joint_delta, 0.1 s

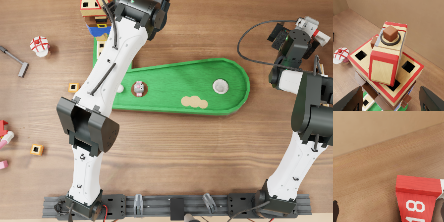R joints -11 127 65 41 17 7, 550 -405 74, 83 -45 -33, -49 -87 -3, 97. L joints -26 127 133 -67 -55 -53, 511 162 281, 60 61 -51, 70 -71 -3, 56. Camera 32 22 907, 28 1 -96, -1 -100 -1

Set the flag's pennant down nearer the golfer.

R492537501519552513501 L499493499509498499501
